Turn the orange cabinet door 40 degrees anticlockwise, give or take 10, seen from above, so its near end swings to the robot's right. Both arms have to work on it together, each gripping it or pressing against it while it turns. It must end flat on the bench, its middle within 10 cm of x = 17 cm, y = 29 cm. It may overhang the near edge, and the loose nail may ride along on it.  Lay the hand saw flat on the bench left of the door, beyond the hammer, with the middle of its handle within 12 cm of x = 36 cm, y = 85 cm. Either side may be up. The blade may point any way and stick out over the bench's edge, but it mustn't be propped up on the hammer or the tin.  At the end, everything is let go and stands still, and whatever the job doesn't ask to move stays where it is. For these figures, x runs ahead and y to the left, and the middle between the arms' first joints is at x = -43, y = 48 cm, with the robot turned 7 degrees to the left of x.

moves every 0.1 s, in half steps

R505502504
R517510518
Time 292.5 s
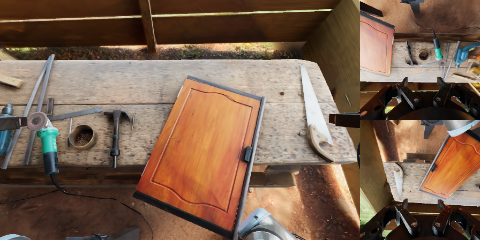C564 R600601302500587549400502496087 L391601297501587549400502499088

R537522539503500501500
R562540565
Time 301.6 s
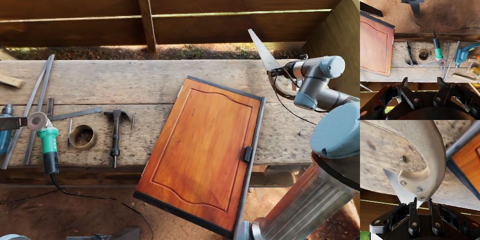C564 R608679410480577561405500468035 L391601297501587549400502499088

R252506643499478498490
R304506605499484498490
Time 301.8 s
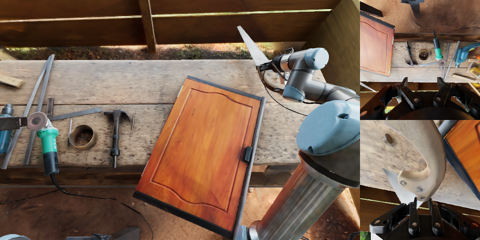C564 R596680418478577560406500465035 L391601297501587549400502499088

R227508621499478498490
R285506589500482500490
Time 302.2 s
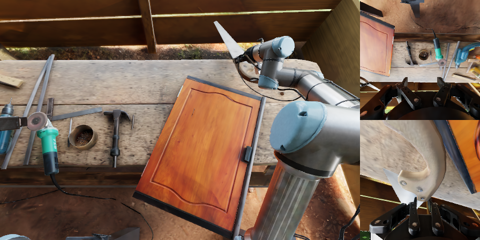C564 R566680431473577558410501457035 L391601297501587549400502499088

R193510567500478500490
R259510546500484500490
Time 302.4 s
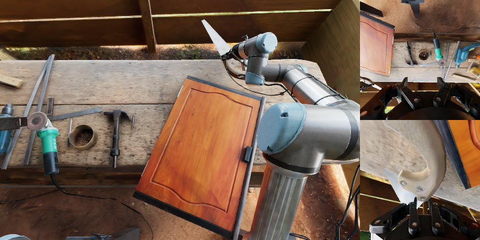C564 R550680435471577557412501453035 L391601297501587549400502499088

R183512535500480500490
R254510521500484500490
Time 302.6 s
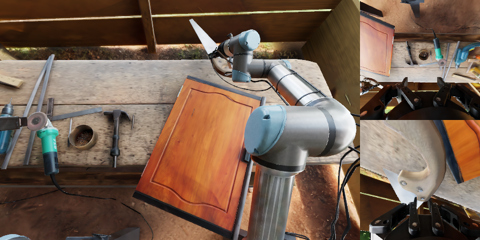C564 R533681438469577556413501450035 L391601297501587549400502499088

R184512505501480502490
R256510497501484502490
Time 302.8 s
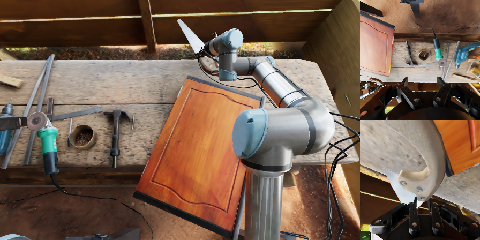C564 R516681438467577554415501447035 L391601297501587549400502499088

R192514476501480502490
R264512475501486502490
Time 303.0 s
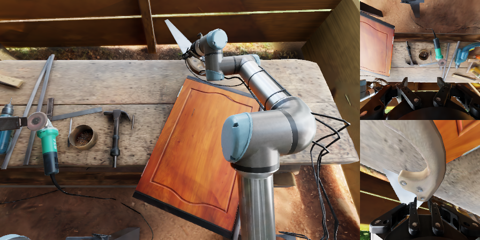C564 R500681438464577553418501443035 L391601297501587549400502499088

R208514451501482502490
R276512456501486502490
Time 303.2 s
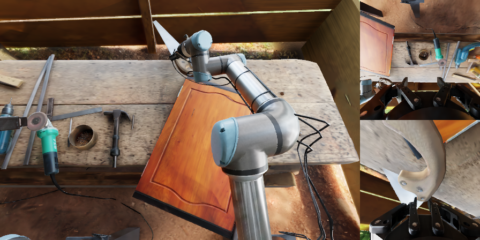C564 R488682436463576553419501441035 L391601297501587549400502499088

R229514431501484502490
R294512444501488502490
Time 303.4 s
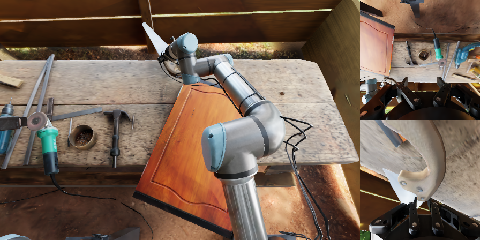C564 R469682432460576551421501438035 L391601297501587549400502499088

R255512418501486502490
R236514397501484502490
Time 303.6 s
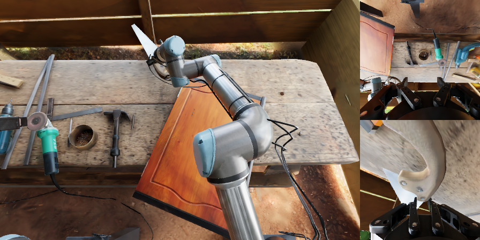C564 R455683428458576551423501436035 L391601297501587549400502499088

R289512412501486502490
R284512399501486502490
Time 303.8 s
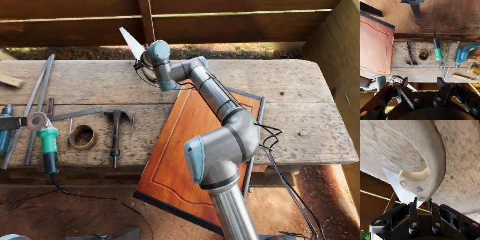C564 R440683422456575549425500433035 L391601297501587549400502499088

R304512398501488502490
R323512403501488502490
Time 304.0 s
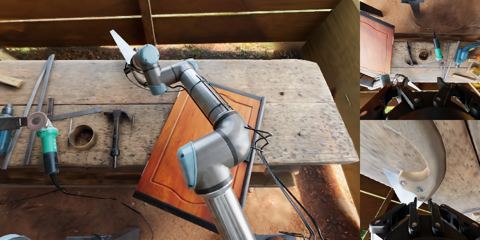C564 R431684418455575549427500432035 L391601297501587549400502499088

R359510419501490502490
R407508446501494502490
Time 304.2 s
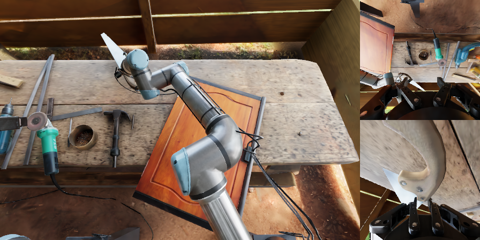C564 R419684411453574548429500430035 L391601297501587549400502499088

R446508467
R474506483
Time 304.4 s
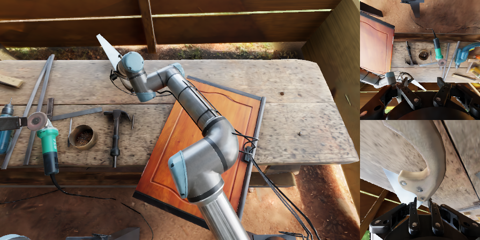C564 R415684408453574547429500429035 L391601297501587549400502499088

R489506493
R495504496
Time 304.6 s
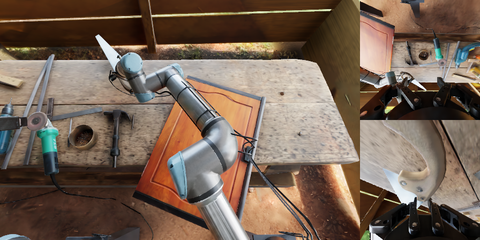C564 R414685408452574547429500429035 L391601297501587549400502499088

R499504498
hold
hold
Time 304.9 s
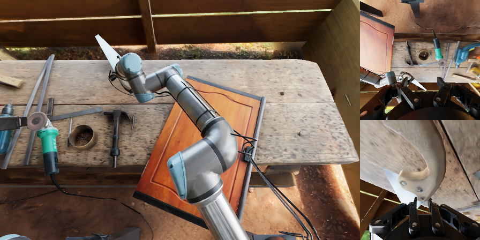C564 R414685408452574548429500429035 L391601297501587549400502499088

R500504500
hold
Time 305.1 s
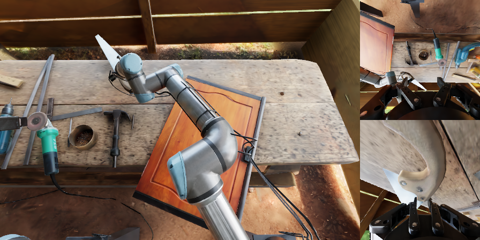C564 R414685408452574547429500429035 L391601297501587549400502499088

hold
hold
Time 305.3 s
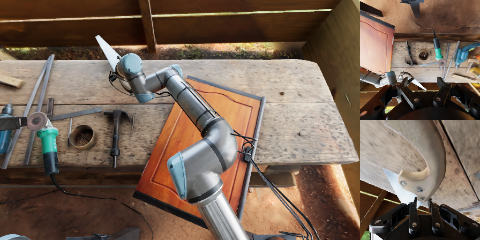C564 R414685408453574547429500429035 L391601297501587549400502499088

hold
hold
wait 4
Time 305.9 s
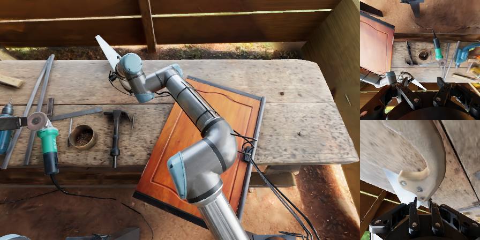C564 R414685408453574547429500429035 L391601297501587549400502499088

hold
R500512500
R500522500
R500534500
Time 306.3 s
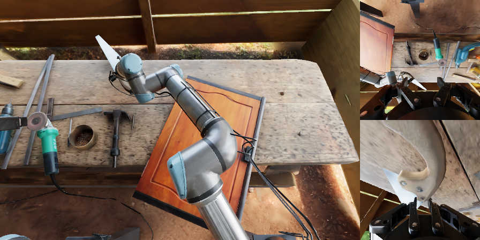C564 R413686408452574547429500429035 L391601297501587549400502499088

R502542499
R502548499
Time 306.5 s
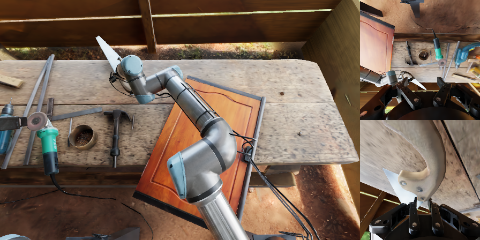C564 R413687408452574547429500429035 L391601297501587549400502499088

R502550499
R502552499
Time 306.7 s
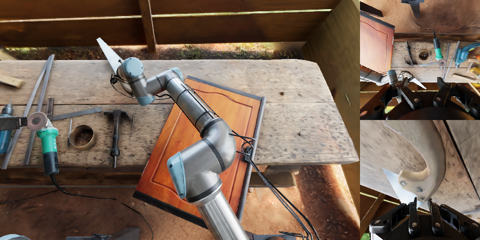C564 R414690408452574547429500429035 L391601297501587549400502499088

R500552500
R500546500
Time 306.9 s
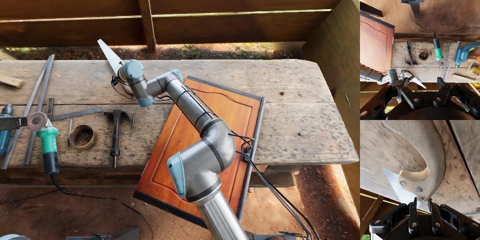C564 R414694408452574547429500429035 L391601297501587549400502499088

R500540500
R500530500
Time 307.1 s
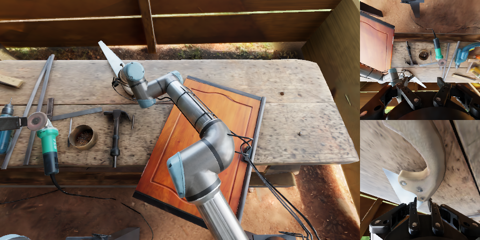C564 R414696408453574547429500429035 L391601297501587549400502499088

R500522500
R500514500500500500527
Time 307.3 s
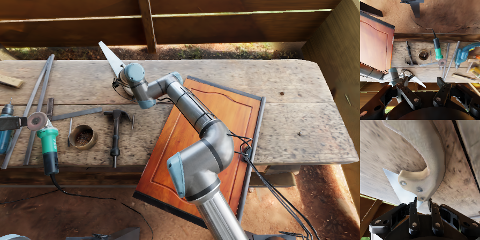C564 R414698408453574547429500429035 L391601297501587549400502499088

R500510500500500500527
R500506500500500500527
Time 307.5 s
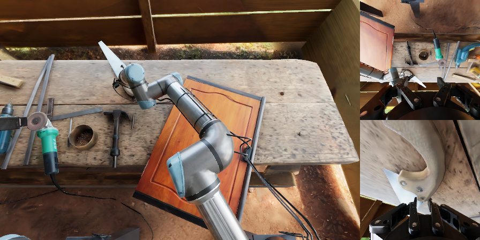C564 R414698408453574547429500429035 L391601297501587549400502499088

R500504500500500500527
R500500500500500500525
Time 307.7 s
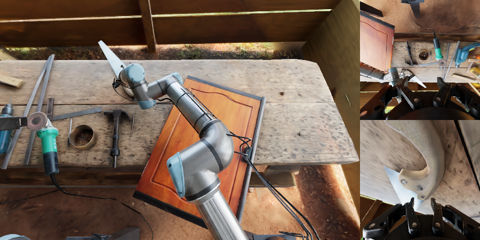C564 R413698408452574548429500429057 L391601297501587549400502499088

R502498499499500498509
R502488499
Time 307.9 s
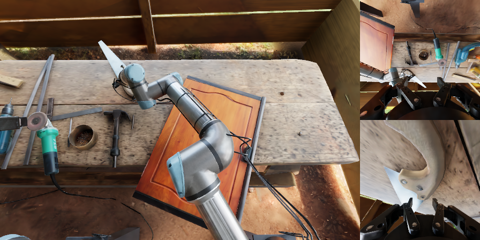C564 R413698408452574548429500429062 L391601297501587549400502499088

R502478499
R502466499
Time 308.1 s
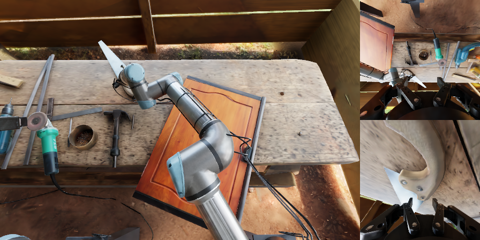C564 R414698408453575547429500429062 L391601297501587549400502499088

R500452500
R500446500
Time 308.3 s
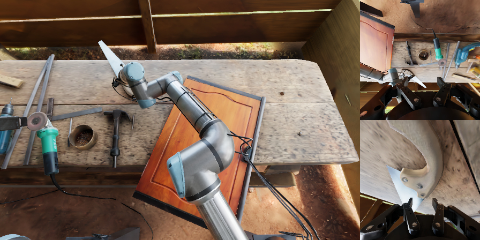C564 R414697408453575547429500429062 L391601297501587549400502499088

R500444500
R500444500
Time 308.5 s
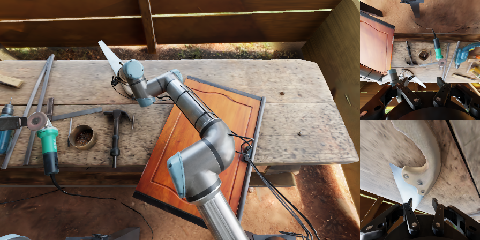C564 R414693408453575547429500429062 L391601297501587549400502499088

R500444500
R500454500
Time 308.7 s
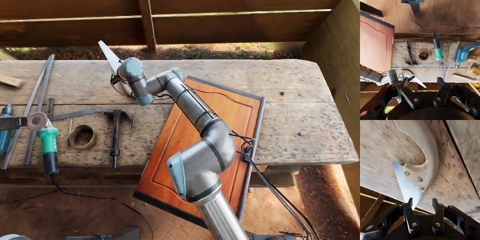C564 R414690408453575547429500429062 L391601297501587549400502499088

R500466500
R500476500
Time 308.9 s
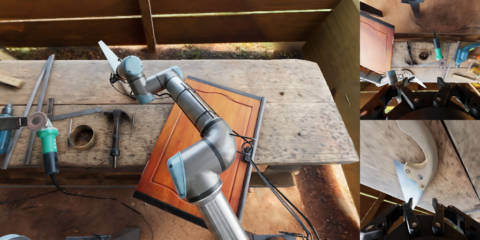C564 R414688408453575547429500429062 L391601297501587549400502499088

R500484500
R498488501
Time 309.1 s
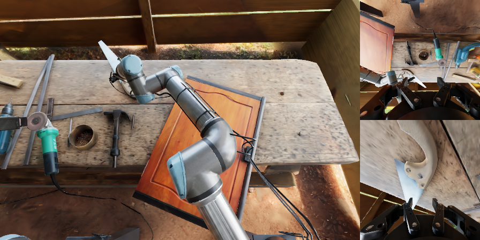C564 R414687408453575547429500429062 L391601297501587549400502499088

R498494501
hold
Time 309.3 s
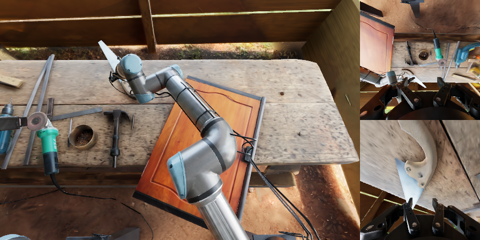C564 R414686408453575547429500429062 L391601297501587549400502499088

hold
R500504500
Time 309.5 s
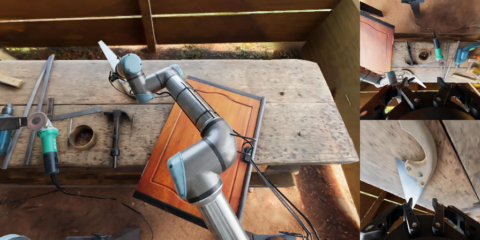C564 R414686408453574547429500429062 L391601297501587549400502499088

R500506500
R502506499
R502506499
R502506499
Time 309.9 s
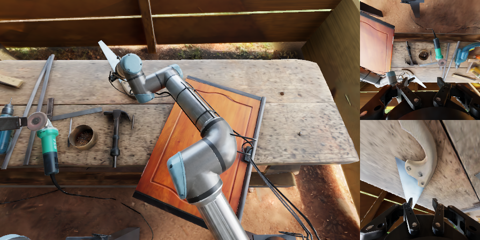C564 R413686408453574547429500429062 L391601297501587549400502499088

R502506499
hold
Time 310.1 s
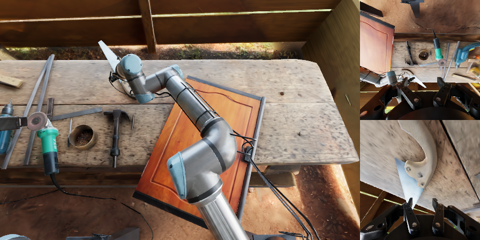C564 R414687408453575547429500429062 L391601297501587549400502499088

hold
hold
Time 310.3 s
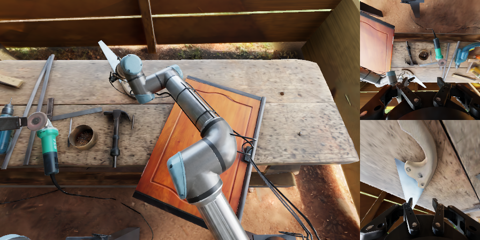C564 R414687408453575547429500429062 L391601297501587549400502499088

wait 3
R508498505
R532496518500504500500
R569496538498510501500
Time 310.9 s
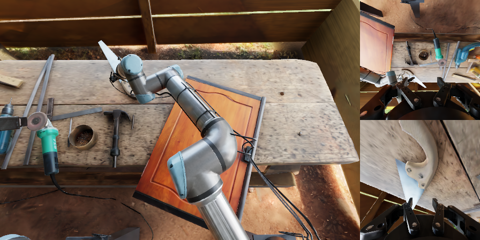C564 R415687408453575547429500429062 L391601297501587549400502499088

R617492560497518499500
R671490580496526498500
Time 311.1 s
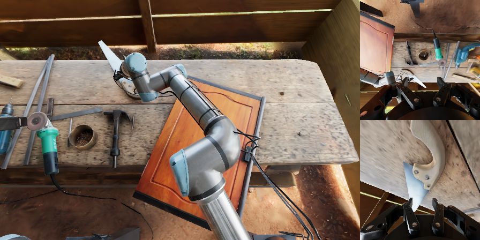C564 R421687411455575548427500432062 L391601297501587549400502499088

R724488595495532499500
R688490577496528498500
